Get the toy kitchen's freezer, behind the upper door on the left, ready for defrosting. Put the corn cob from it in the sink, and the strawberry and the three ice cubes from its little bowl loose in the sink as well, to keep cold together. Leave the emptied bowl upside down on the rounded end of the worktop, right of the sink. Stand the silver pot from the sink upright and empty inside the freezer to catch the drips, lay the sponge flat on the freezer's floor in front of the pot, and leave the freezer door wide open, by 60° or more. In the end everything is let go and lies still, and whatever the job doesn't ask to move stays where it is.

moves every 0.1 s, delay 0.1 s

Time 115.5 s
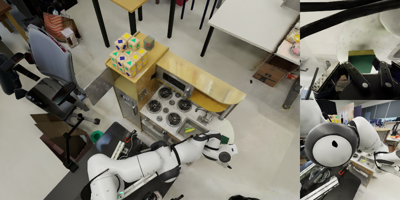C563 R634867341532585542418503557052e510762293

R504486502
R501494501
R500495501
R500495501
R500495501
R500495501
R500495501
R500495501
R500495501
R499496500
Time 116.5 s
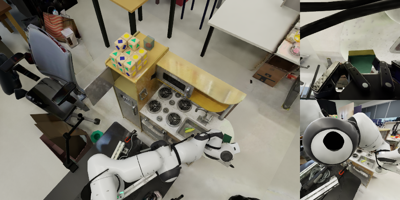C563 R636863342534584542418504557052e511760293

R499497500
R498499499
R498501499
R497501498
R498501498
R498501498
R498501498
R498501498
R498501498
R498501499
R498501499
R498501499
R498500500
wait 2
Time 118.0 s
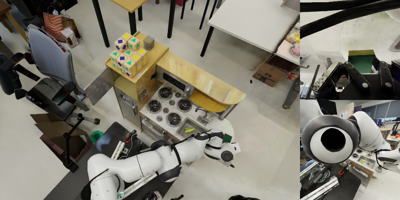C563 R637862342533584543418504557052e511760293

hold
hold
hold
hold
hold
hold
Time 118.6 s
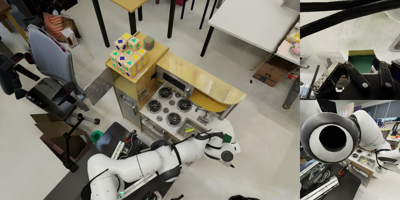C563 R636862341533584543418503557052e511759294

hold
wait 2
R479489510498501507500
R457477520496502515500
R438466527495503521500
R427456528493504523500
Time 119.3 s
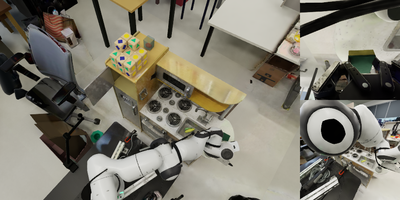C563 R631861346527587542418498557052e510752296

R420453520492504522500
R416454511491504519500
R413456503491504516500
R412457499492503513500
R411457498492503510500
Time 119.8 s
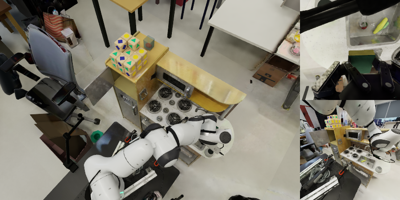C563 R605845357507593535422484560052e503723306

R412456498493502509500
R413455499493502507500e451426499
R416454500493502506500
R419454501494503505500
R422454502494503504500
